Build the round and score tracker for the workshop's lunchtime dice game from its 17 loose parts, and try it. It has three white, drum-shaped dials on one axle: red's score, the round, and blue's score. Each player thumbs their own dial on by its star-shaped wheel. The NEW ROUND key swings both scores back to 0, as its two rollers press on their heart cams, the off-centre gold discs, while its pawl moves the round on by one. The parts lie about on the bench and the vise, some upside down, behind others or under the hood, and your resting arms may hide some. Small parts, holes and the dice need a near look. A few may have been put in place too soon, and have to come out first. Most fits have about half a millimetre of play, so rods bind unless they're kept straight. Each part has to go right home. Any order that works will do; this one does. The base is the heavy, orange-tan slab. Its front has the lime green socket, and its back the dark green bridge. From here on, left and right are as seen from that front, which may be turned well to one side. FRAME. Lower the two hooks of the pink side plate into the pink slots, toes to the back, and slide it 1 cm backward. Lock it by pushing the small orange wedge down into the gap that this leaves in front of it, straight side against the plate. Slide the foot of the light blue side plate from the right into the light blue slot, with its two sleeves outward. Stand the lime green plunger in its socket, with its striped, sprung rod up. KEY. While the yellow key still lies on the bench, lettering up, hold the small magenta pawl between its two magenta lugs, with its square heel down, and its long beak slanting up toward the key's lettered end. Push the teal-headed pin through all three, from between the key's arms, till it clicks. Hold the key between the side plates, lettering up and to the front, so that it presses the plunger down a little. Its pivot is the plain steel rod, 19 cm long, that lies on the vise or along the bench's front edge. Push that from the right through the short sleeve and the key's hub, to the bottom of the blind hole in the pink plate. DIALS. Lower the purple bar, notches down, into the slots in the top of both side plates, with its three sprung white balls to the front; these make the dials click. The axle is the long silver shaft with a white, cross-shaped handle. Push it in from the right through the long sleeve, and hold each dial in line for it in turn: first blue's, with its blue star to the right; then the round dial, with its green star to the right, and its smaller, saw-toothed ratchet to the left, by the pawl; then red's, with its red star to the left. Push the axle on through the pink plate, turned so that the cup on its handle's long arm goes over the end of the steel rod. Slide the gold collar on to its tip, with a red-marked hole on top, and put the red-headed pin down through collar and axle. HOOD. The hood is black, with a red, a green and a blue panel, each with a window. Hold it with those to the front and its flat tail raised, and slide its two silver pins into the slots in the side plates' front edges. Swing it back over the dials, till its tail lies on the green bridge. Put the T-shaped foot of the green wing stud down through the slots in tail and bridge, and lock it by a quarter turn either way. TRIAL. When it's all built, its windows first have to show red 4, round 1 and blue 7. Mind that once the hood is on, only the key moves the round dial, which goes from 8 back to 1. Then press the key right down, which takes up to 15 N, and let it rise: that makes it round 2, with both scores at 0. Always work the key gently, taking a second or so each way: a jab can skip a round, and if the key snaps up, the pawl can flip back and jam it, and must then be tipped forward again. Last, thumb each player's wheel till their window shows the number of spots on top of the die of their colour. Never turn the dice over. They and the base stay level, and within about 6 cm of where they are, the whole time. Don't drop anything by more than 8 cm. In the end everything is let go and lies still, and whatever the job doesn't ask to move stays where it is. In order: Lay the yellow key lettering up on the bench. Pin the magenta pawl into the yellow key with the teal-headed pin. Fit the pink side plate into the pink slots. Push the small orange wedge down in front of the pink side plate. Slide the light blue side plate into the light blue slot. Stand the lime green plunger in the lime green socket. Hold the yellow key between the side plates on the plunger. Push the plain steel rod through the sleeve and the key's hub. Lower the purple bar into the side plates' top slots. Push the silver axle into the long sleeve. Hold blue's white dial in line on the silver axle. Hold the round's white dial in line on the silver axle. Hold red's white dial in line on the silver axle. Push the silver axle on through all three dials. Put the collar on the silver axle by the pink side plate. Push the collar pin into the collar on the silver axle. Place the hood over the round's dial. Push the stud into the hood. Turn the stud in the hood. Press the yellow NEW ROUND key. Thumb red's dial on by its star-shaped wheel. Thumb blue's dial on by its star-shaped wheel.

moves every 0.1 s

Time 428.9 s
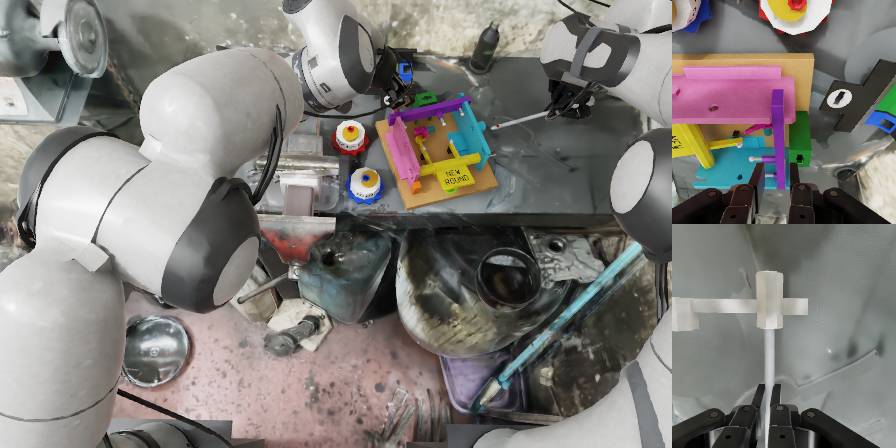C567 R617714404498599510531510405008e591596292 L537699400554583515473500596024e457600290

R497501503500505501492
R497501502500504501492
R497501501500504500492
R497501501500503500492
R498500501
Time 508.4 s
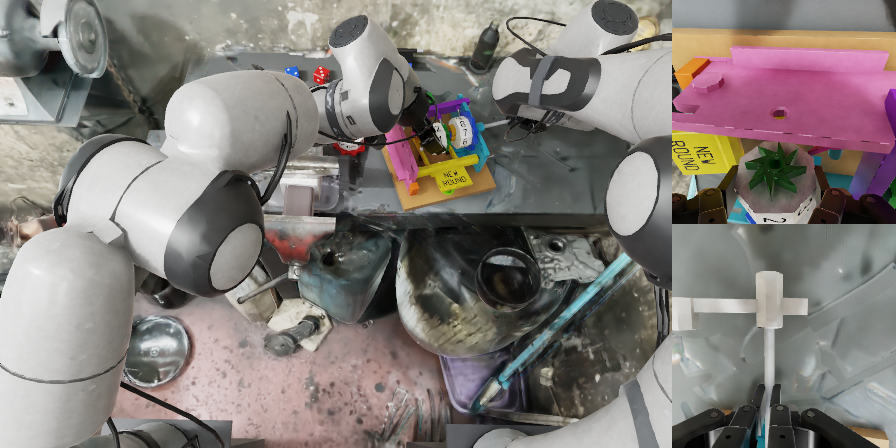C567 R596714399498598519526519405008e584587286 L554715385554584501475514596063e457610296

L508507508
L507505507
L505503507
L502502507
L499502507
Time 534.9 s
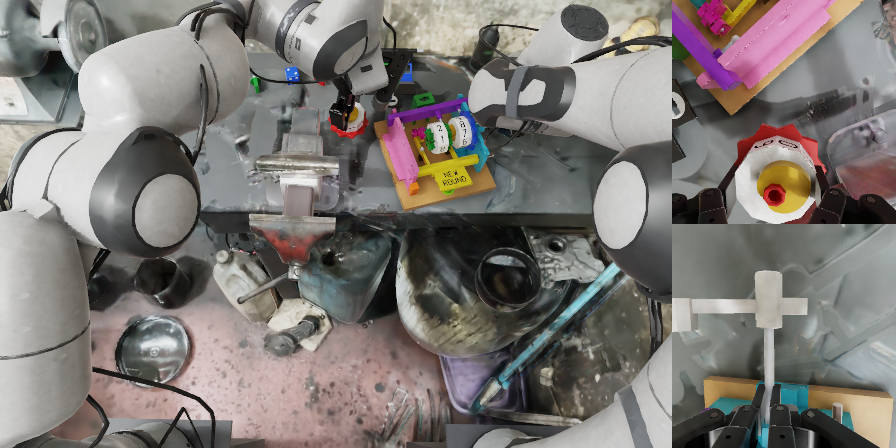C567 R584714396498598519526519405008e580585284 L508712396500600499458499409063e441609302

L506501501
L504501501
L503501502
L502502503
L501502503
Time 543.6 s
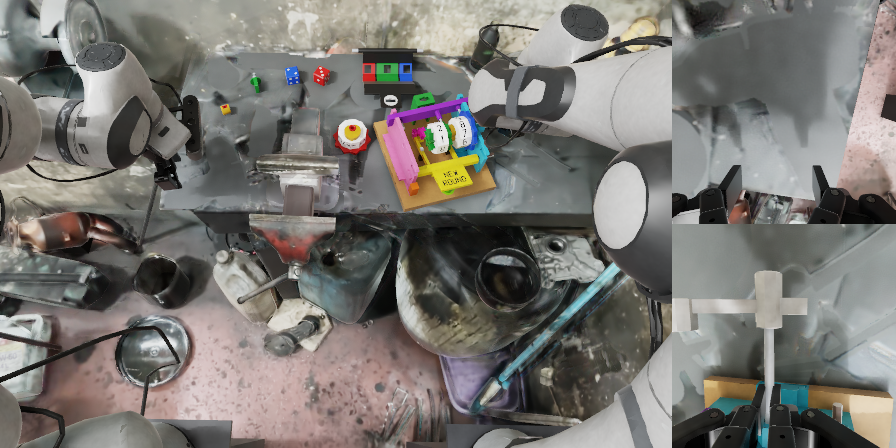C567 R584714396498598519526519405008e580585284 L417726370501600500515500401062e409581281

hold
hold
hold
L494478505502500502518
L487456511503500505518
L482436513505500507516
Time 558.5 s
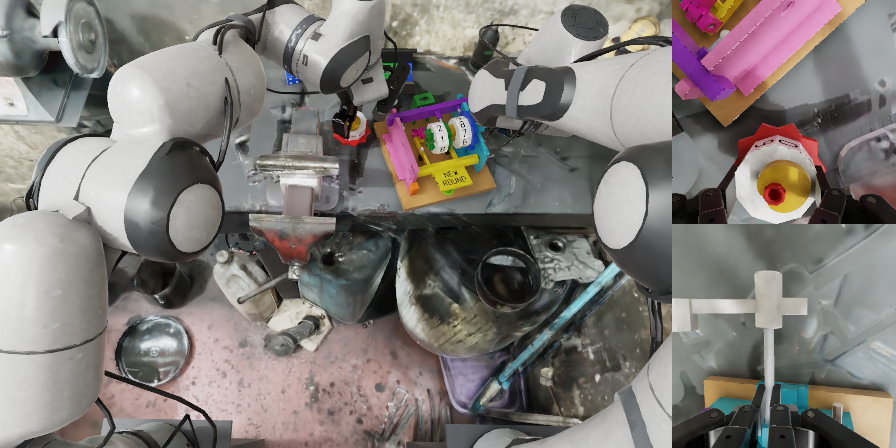C567 R584714396498598519526519405008e580585284 L509721397500600499456499410063e445614303

L503500500
L503500500
L502500501
L502500501
L501500502
hold
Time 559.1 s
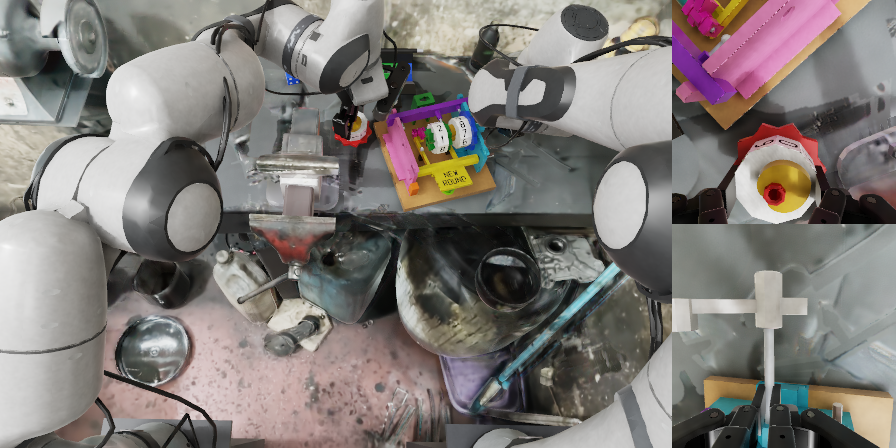C567 R584714396498598519526519405008e580585284 L510720397501600498456499410063e445614303

hold
hold
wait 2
L499483499500498500490
L498466499500496500490
L495450498500494501490
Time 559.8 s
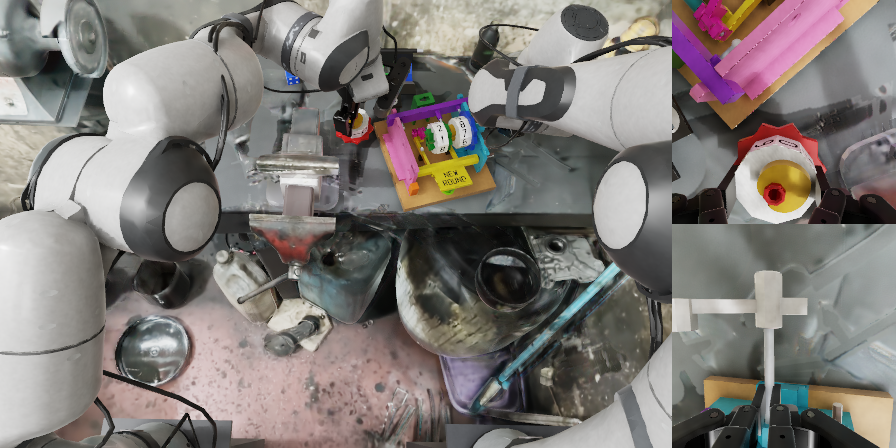C567 R584714396498598519526519405008e580585284 L511717398503600499457501410063e445612302

L492440496499493502490
L486435491498491503490
L483434489498490503490
L478432486498489503490
L473432484498488503490
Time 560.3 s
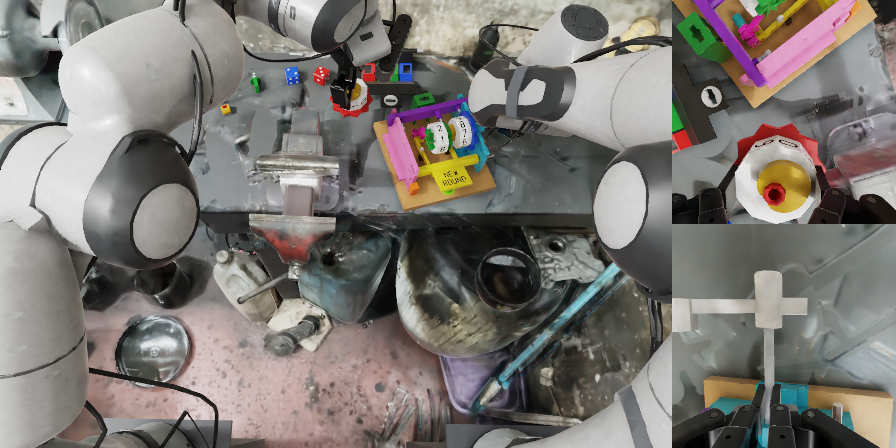C567 R584714396498598519526519405008e580585284 L508694399504600501465502406063e442602297

L466432481498487504490
L460432478498486504490
L452436475498485504490
L447439473498484503490
L446451472498485503490
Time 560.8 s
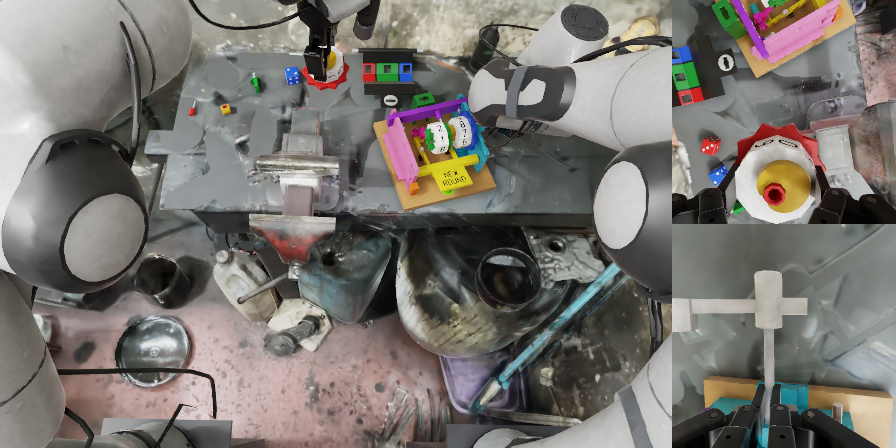C567 R584714396498598519526519405008e580585284 L494670395504600501479502402063e436588288

L448462472497486503490
L452470472497487503490
L466481476498490503490
L466486477498490503490
L463488477498489503490
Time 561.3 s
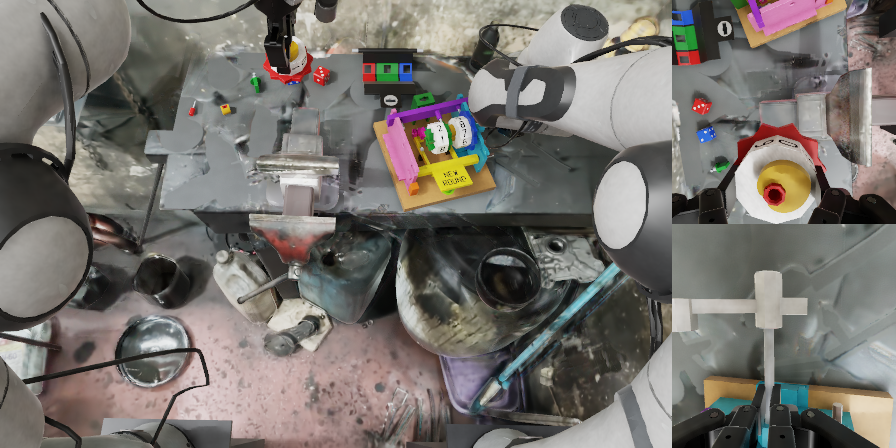C567 R584714396498598519526519405008e580585284 L479661390502600500491501400063e430579279

L456487477499488502490
L464488482499490502490
L461490482500489502490
L460494482501489502490
L456497481501488502490
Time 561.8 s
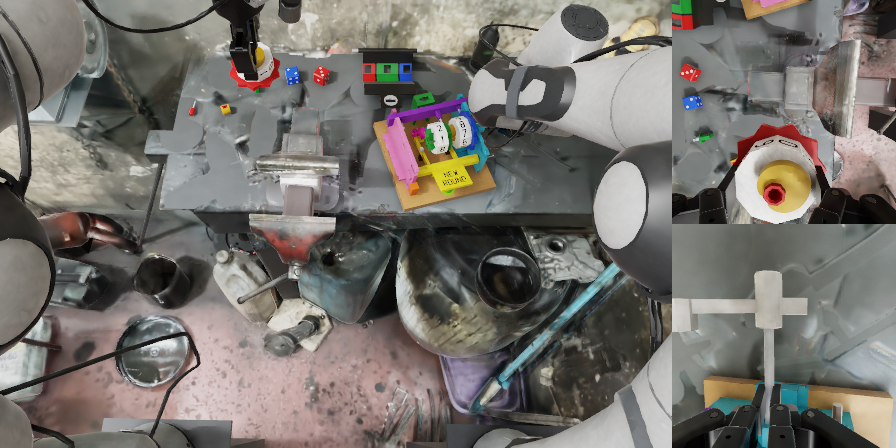C567 R584714396498598519526519405008e580585284 L465659385501600499501499400063e426574272

L466497485501490501490
L465501485501491501490
L464505485502491501490
L460509484502491501490
L469506487502493501490
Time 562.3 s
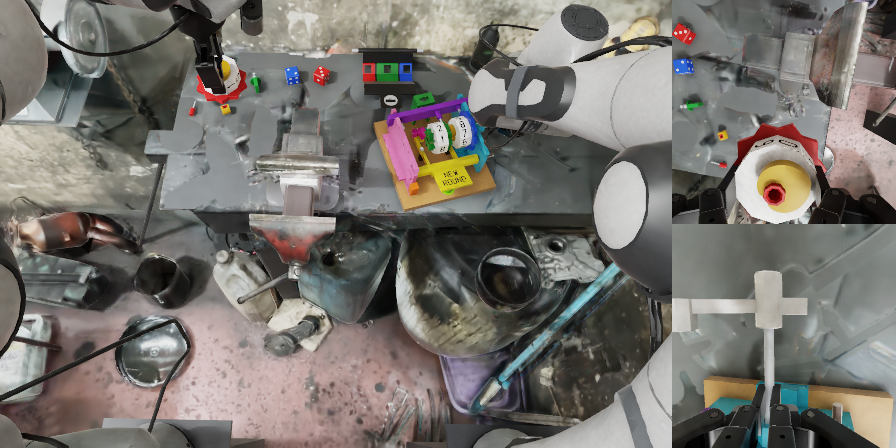C567 R584714396498598519526519405008e580585284 L451663380501600499512499401063e424570266

L469509487502495501490
L469512488
L465517487
L472512489
L473515490
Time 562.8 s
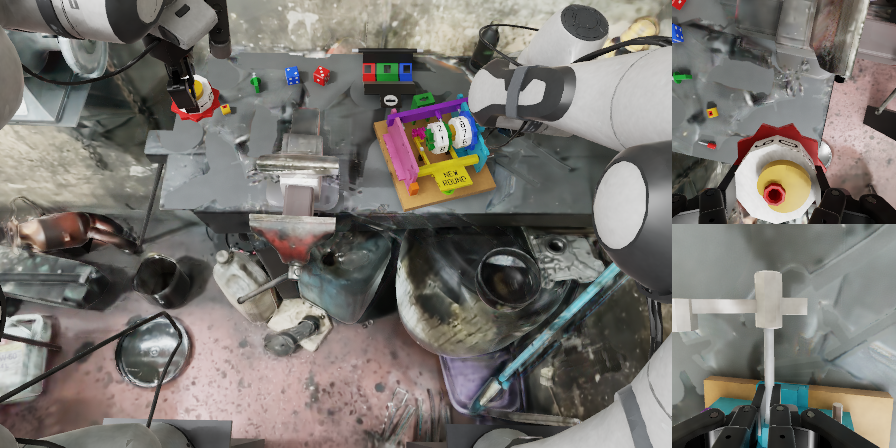C567 R584714396498598519526519405008e580585284 L439670376500600499515499401063e422568262

L474518490
L472523490
L479517492
L480520493
L481523494
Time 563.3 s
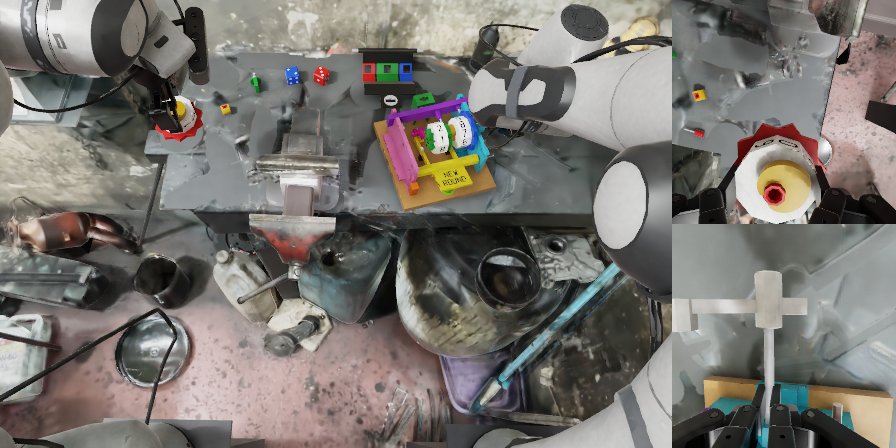C567 R584714396498598519526519405008e580585284 L430680373500600499515499401063e421568261

L479529494
L484523497
L485527499
L486531501
L484538501
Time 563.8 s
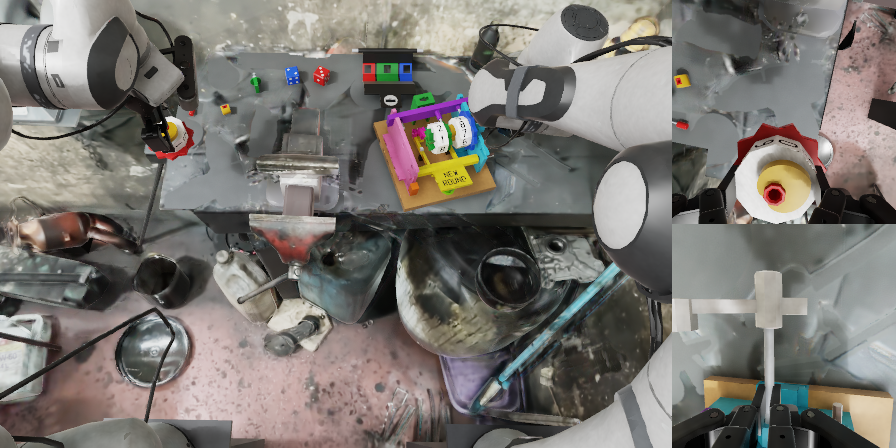C567 R584714396498598519526519405008e580585284 L423691370501600500516500401063e419569263

L487530503
L488533504
L488535505
L488541505500502502490
L490532506500502502490
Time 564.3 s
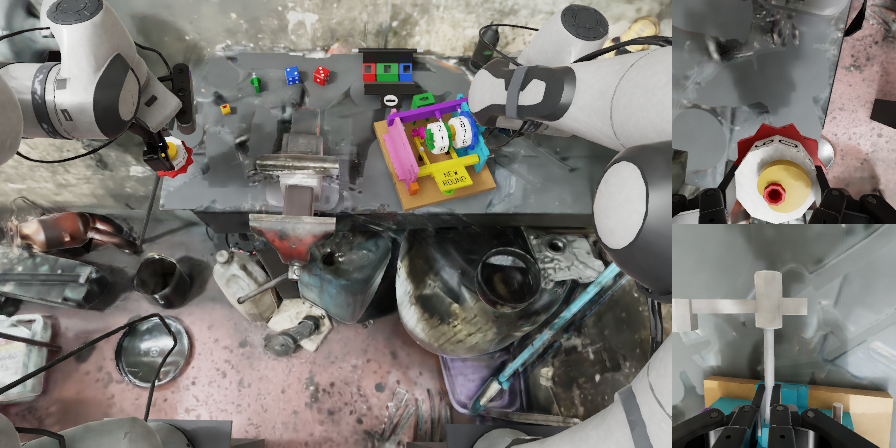C567 R584714396498598519526519405008e580585284 L420705368502600499517499401063e416572268

L491534507500502502490
L492532508501502503490
L493532508501502503490
L494528508501501503490
L496524508
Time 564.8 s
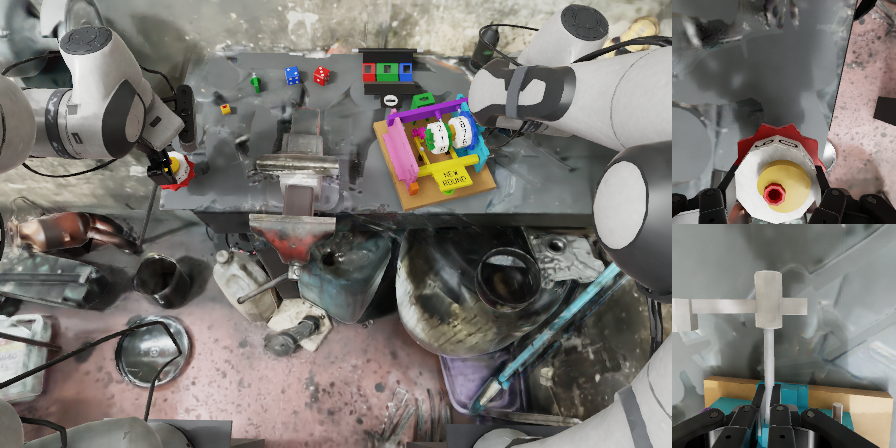C567 R584714396498598519526519405008e580585284 L417717367502600499515499401063e414576275

L497520509
L498516509
L498514509
L499512509
L499511509
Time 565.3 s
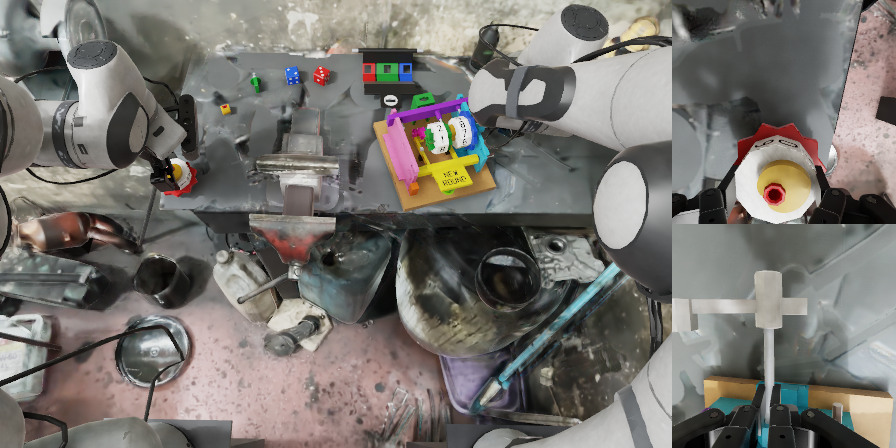C567 R584714396498598519526519405008e580585284 L417723367502600499515499401063e413578278

L499510509
L499510509
L499509509
L499506510
L499504510
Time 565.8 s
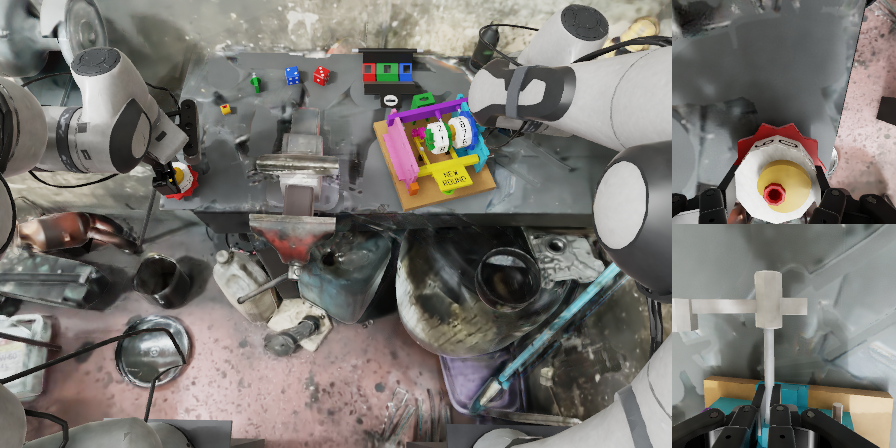C567 R584714396498598519526519405008e580585284 L417726367502600499515499401063e412580280

L499501510
L499500510
L499500510
L499500510
L500501510
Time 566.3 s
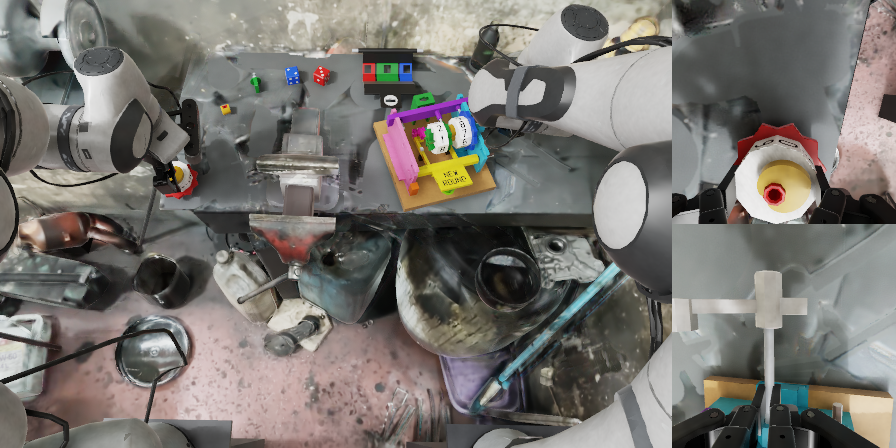C567 R584714396498598519526519405008e580585284 L417726368501600500515500401063e413580280

L500501507
L500502504
L499501501
hold
hold
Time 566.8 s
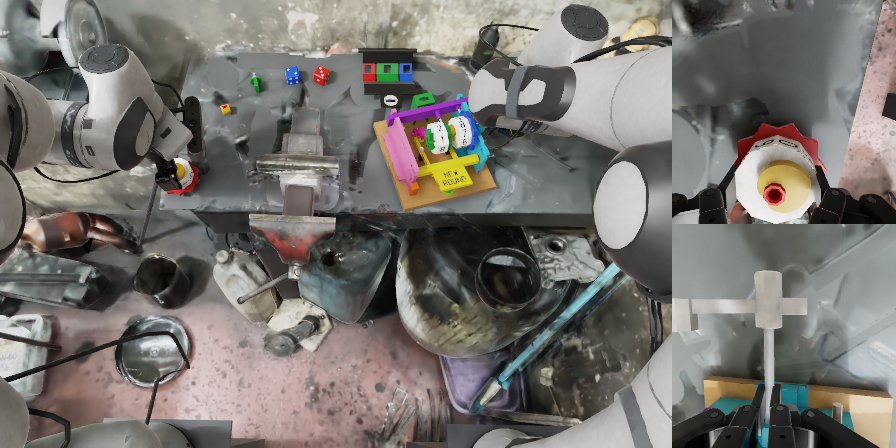C567 R584714396498598519526519405008e580585284 L417727370500600501515501401063e413581281

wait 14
L500501500
L500504500
L500507500
L500509500
L500510500
L500511500
L500512500
L500512500
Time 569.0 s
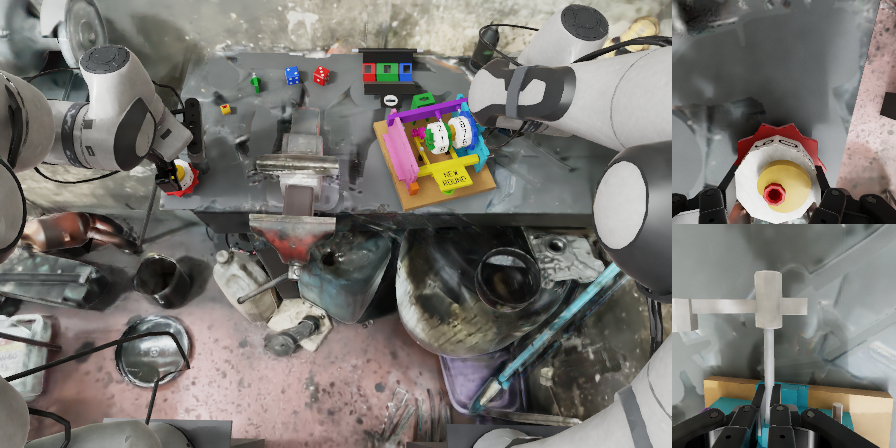C567 R584714396498598519526519405008e580585284 L417727369500600500515500401063e413581282

L500512501
L500512502
L500511502
L500510503
L500509503
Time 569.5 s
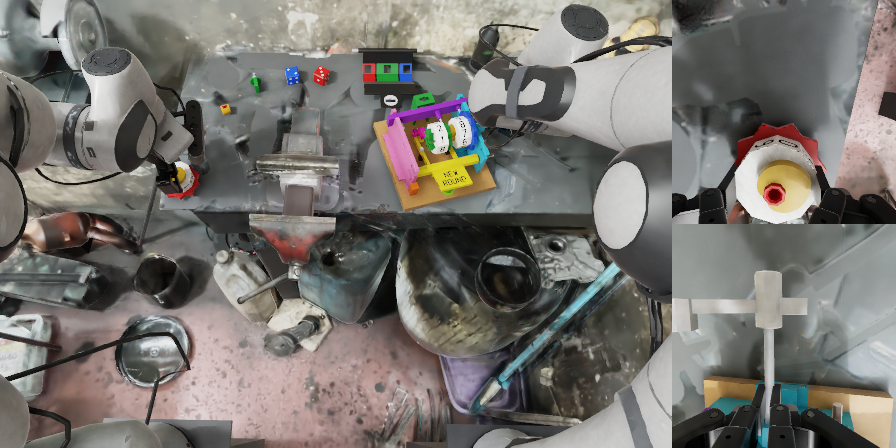C567 R584714396498598519526519405008e580585284 L417728368500600499515499401063e413582282

L500509504
L500508504
L500508504
L500506505
L500504504
L500502503
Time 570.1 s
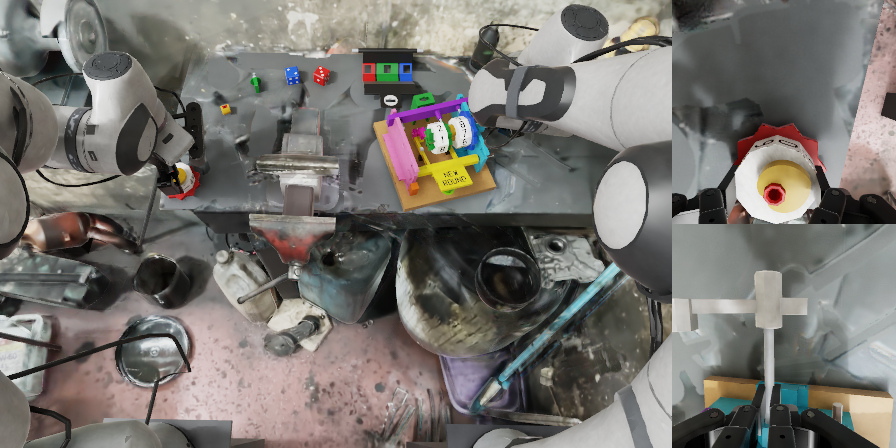C567 R584714396498598519526519405008e580585284 L417730369500600500515500401063e412582283

L500502502
L500502501
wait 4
L500500500
hold
hold
hold
L500500500500500500522
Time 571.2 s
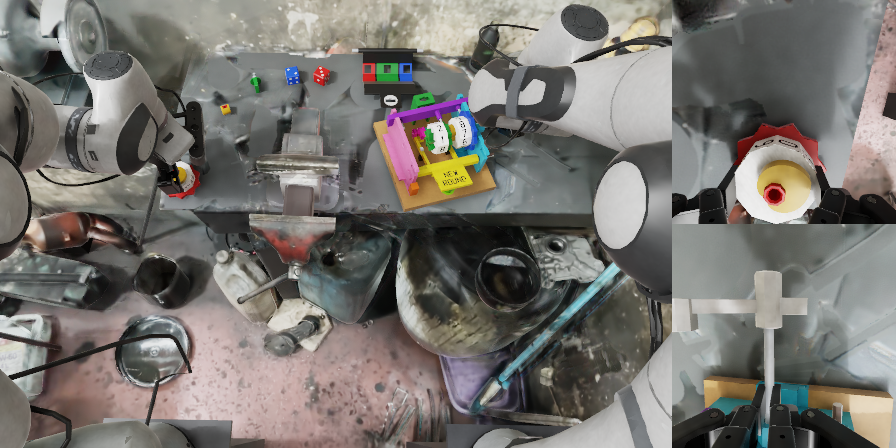C567 R584714396498598519526519405008e580585284 L417730369500600500515500401063e412583283

L500500500500500500522
L501498500501500491522
L502496500502501483514
L502493500503501477505
L500491500504501475500
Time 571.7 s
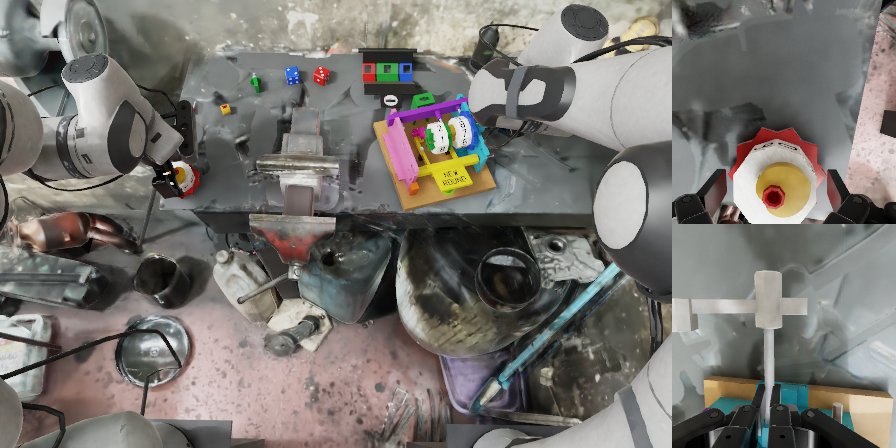C567 R584714396498598519526519405008e580585284 L417731369513599501516499401084e406584283

L502491500505501475500
L506492500505501475500
L509492500505502474500
L511491500505502474500
L511490500505502473500
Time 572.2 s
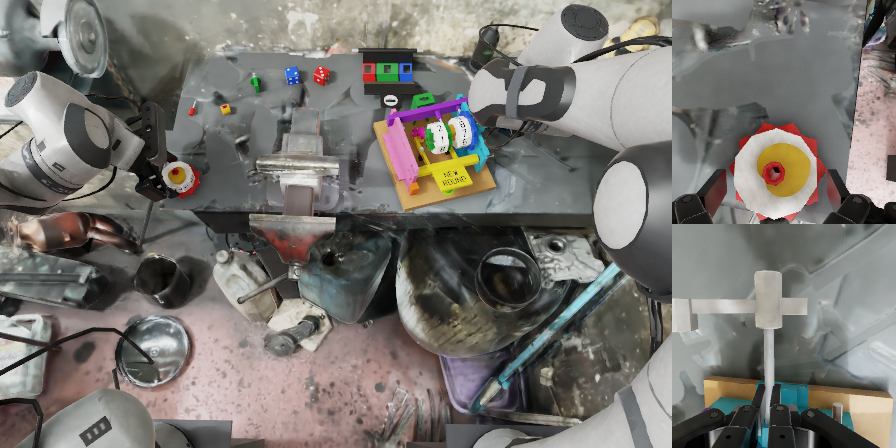C567 R584714396498598519526519405008e580585284 L416731369540591507517500401084e390588280

L511489501505502473500
L510488502505502473500
L510487504505502472500
L511486505506502472500
L511484506506502472500
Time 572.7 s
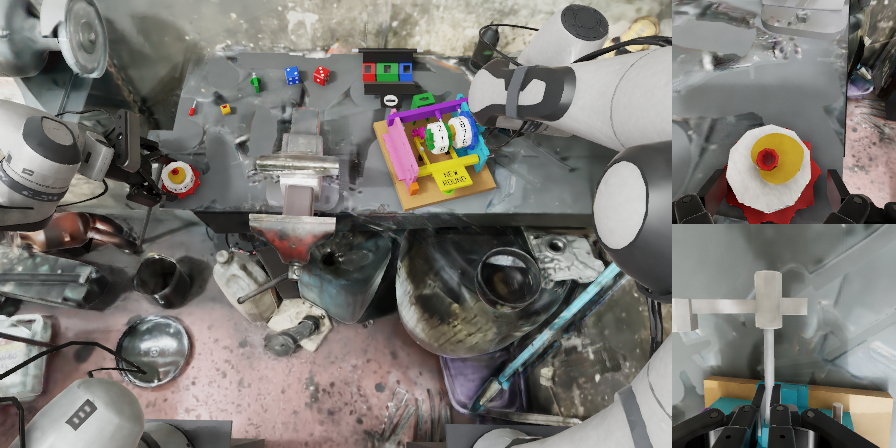C567 R584714396498598519526519405008e580585284 L417731368564576509516498401084e375597277

L510484507507502471500
L510482507507501471500
L509482508508501471500
L508481508508500471500
L507482508508500471500
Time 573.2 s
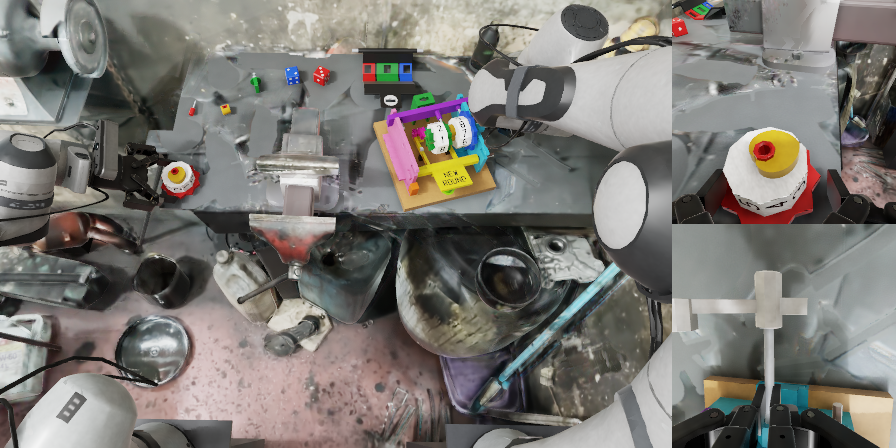C567 R584714396498598519526519405008e580585284 L418730368584554511515498401084e362611274

L507483508508500471500
L507484508508500471500
L507485509508499471500
L506486509507499472500
L505487509507499472500
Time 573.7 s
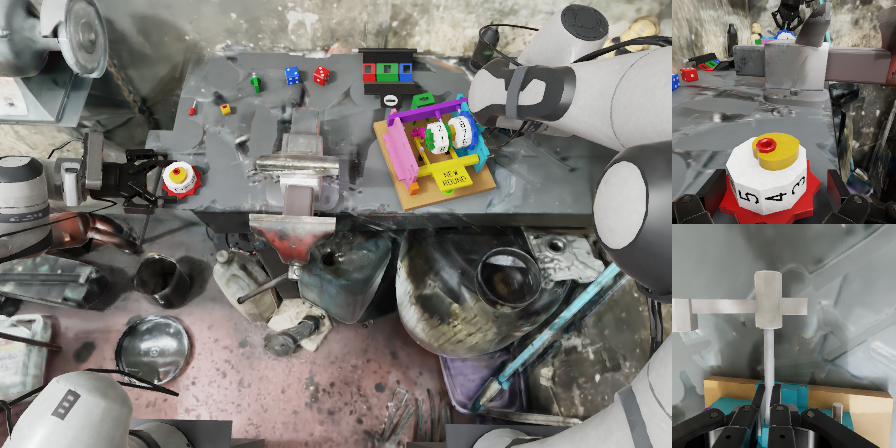C567 R584714396498598519526519405008e580585284 L419729368596525513514498401085e354628272

L504488508506499479500
L502489509505498486500
L501490508504498492500
L501491508503499496500
L500491507503499498500
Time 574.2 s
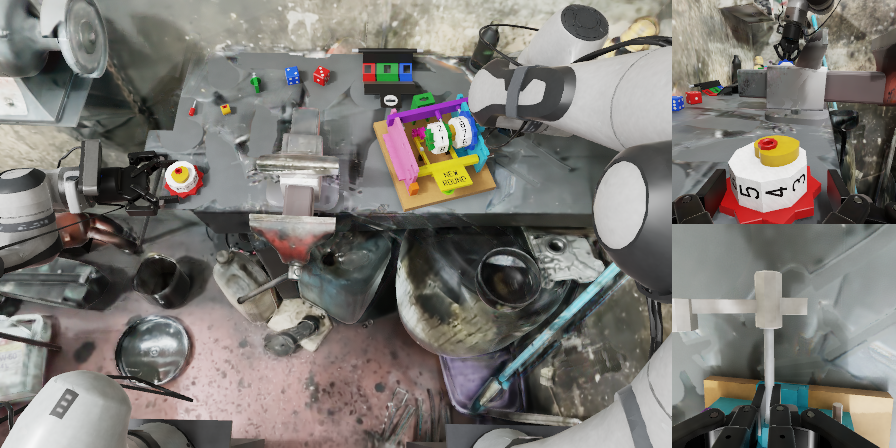C567 R584714396498598519526519405008e580585284 L420728368598511514514498401085e352638271

L500491507503499499500
L499490506503499499500
L498489506503499499500
L498489505
L499490503
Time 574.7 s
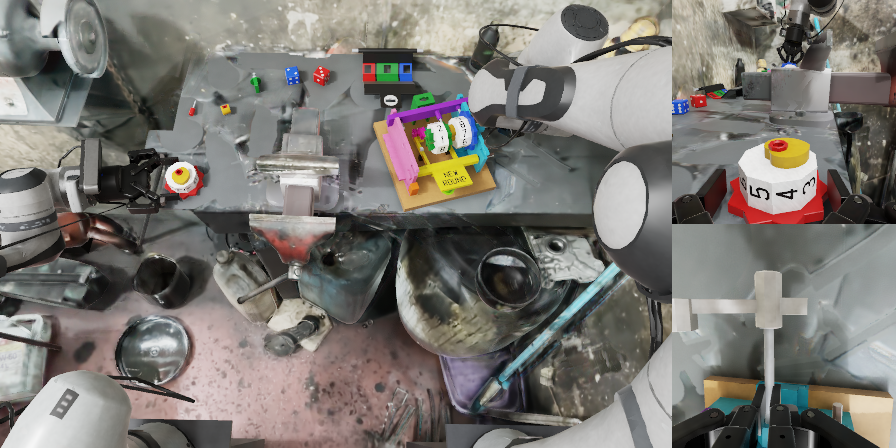C567 R584714396498598519526519405008e580585284 L420727370598510515515500401085e352639271

L499492500
L500494498
L499496496
L500497496
L500499496
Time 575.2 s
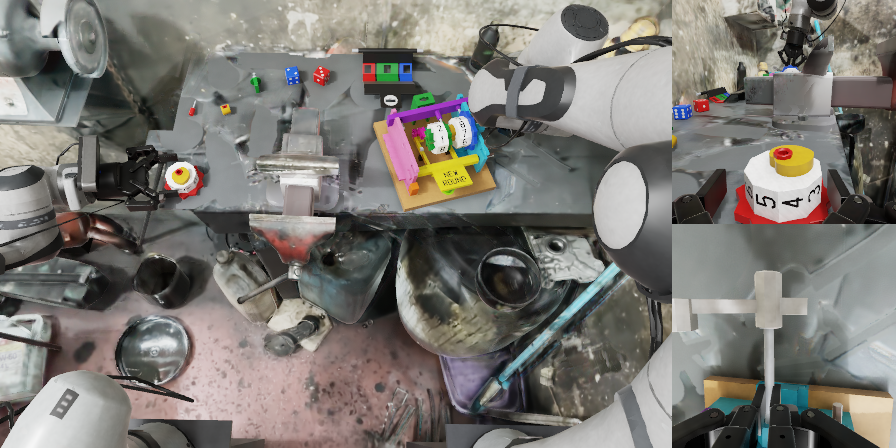C567 R584714396498598519526519405008e580585284 L420726371598509516515501401085e352638271

L501500496
L501501496
L501501497
L500502497
L499501498
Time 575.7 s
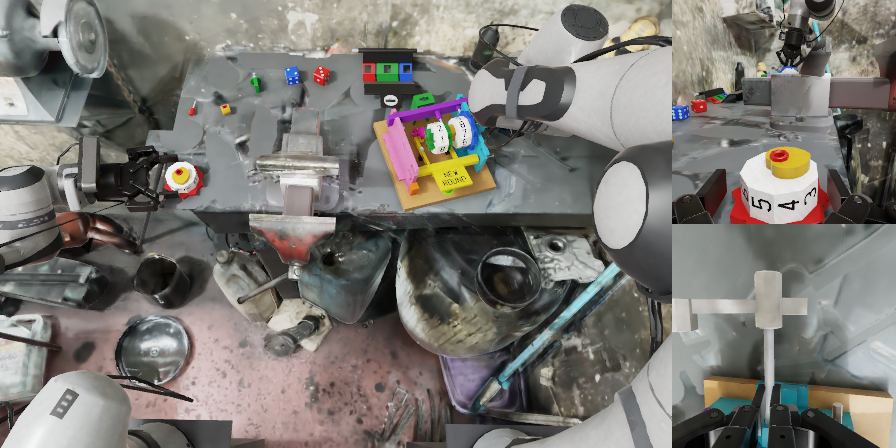C567 R584714396498598519526519405008e580585284 L420726370598509515515501401085e352637271

hold
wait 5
L502501500500502500500
L504501500500503500500
L506502500501505500500
L506504500501506500500
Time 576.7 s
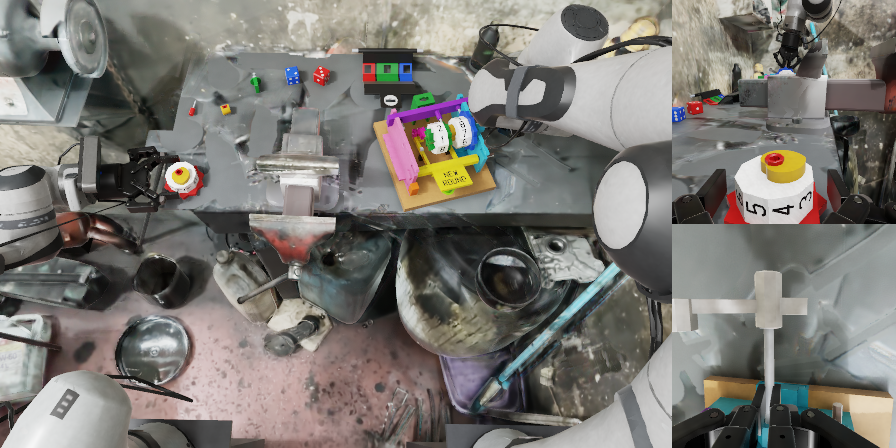C567 R584714396498598519526519405008e580585284 L421725369599508513513501401085e353637272

L504505501501505501500
L501506502501504501500
L499506502500503501500
L498506501
L498507501
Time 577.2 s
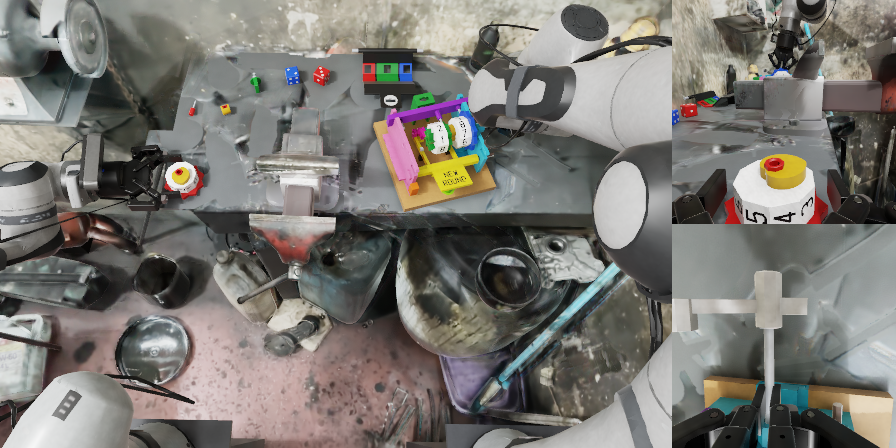C567 R584714396498598519526519405008e580585284 L422725369599508510510501401085e354637273

L499506501
L500505501
L501503502
L501502502
L501501502
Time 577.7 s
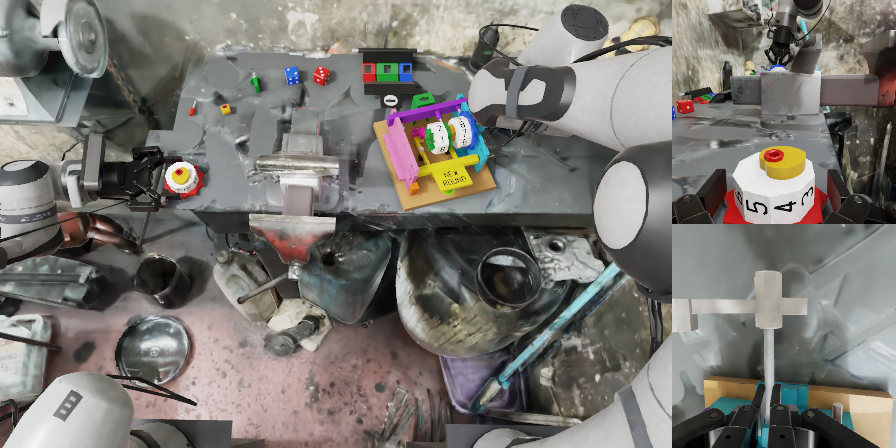C567 R584714396498598519526519405008e580585284 L422726369599509509509501400085e354639274

hold
L500498501
L500497501
L500497501
L500497500
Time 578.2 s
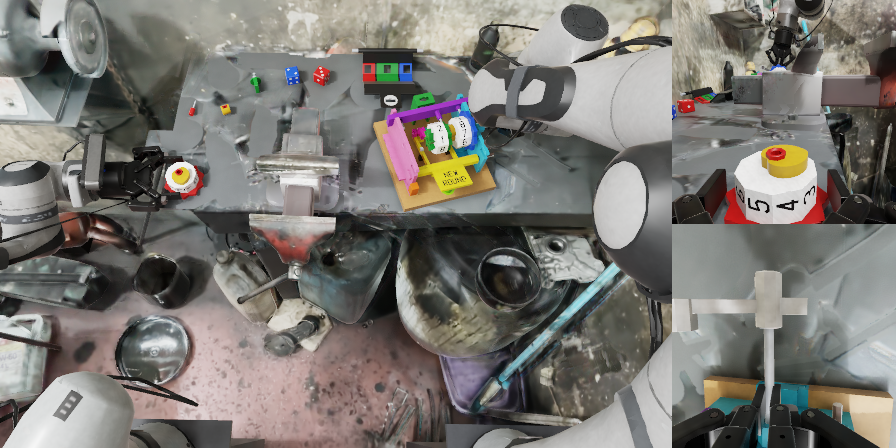C567 R584714396498598519526519405008e580585284 L422727370599509509509501400085e354639274

L500498500
hold
hold
L500499499500499500460
L500499499500499500460
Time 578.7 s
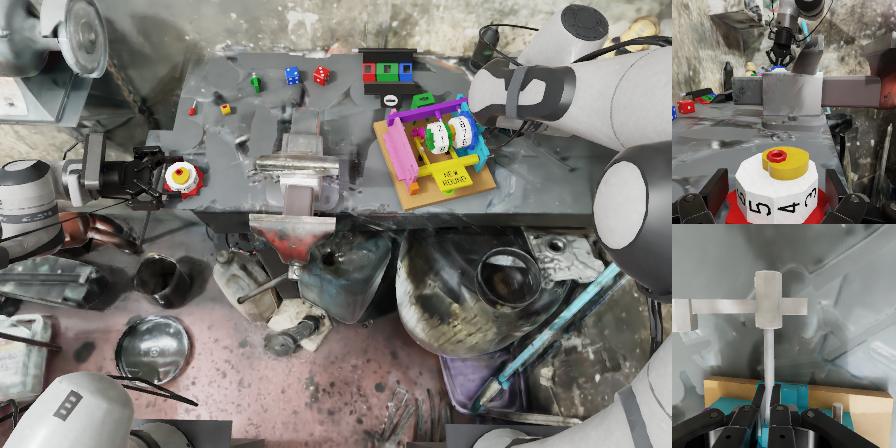C567 R584714396498598519526519405008e580585284 L422726370599509509509501400077e354639274

L500499499500499500460
L500499499500500500460
L501500499500500500460
L501500499500500501460
L501500499500500501460
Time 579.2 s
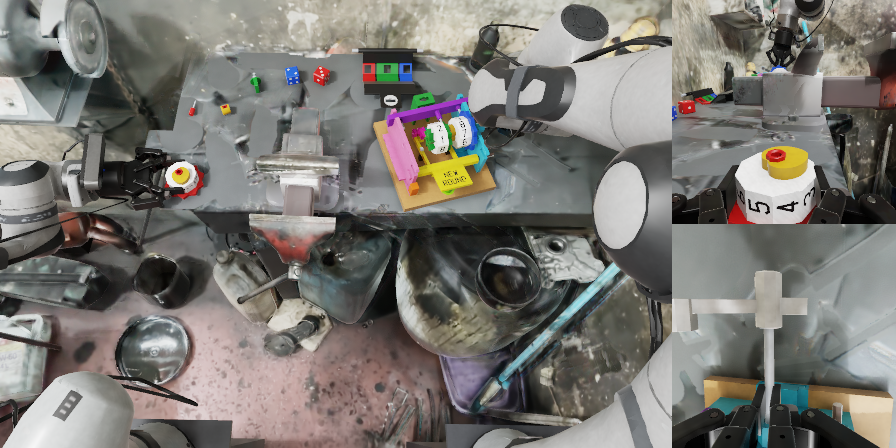C567 R584714396498598519526519405008e580585284 L422726370599508509509501400063e354639274

hold
hold
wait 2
L500497501
L500493500
L500479500
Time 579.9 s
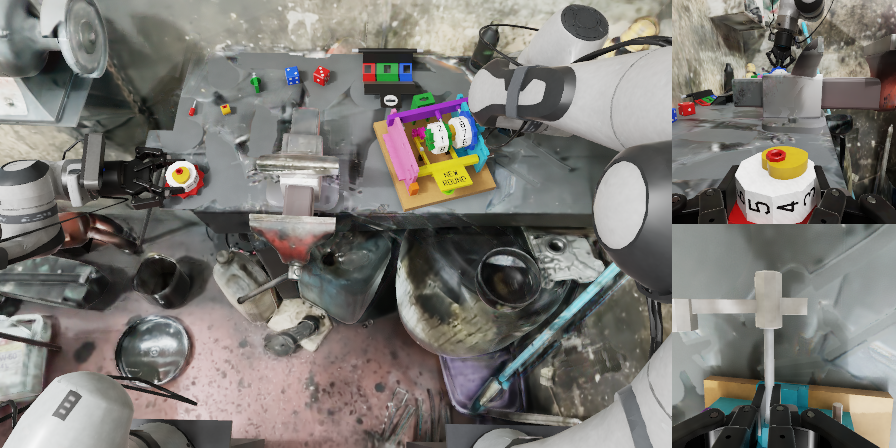C567 R584714396498598519526519405008e580585284 L422725370599508509509501400063e354638273

L499468499
L499472499
L499482499
L499492499
L500497500
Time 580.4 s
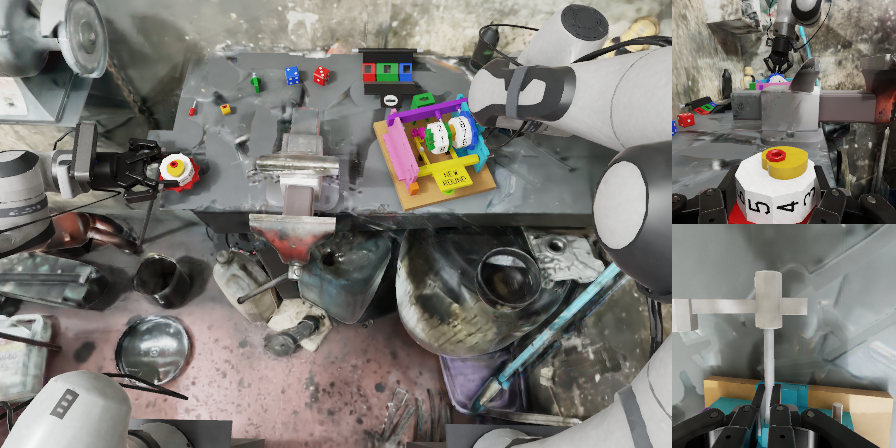C567 R584714396498598519526519405008e580585284 L422717369599510508508502400063e353633272

hold
hold
L500499502
L499498502
hold
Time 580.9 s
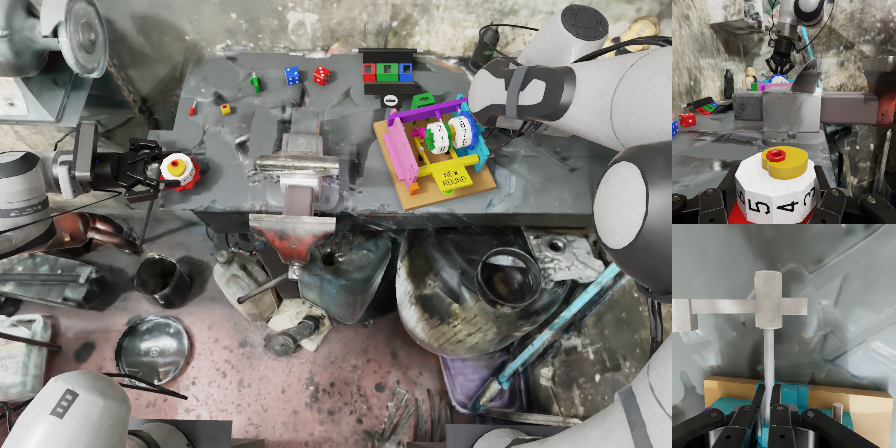C567 R584714396498598519526519405008e580585284 L422717369599509509509501400063e353633271

hold
hold
hold
L501502500
hold
